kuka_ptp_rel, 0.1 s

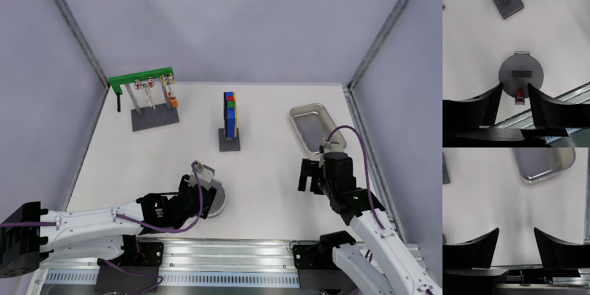R joints 12 43 29 -32 11 11, 223 -283 104, 71 -4 -71, -6 -100 0, 84. L joints -69 63 31 -19 -32 -30, 165 90 92, 69 -31 -65, -44 -90 -4, 58. Camera -110 12 854, 52 2 -85, 2 -100 -1

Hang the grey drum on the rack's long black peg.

L: PTP_REL {A1 -0.11, A2 -0.23, A3 -0.16, A4 -0.06, A5 0.04, A6 -0.03}
L: GRIP(57.7)
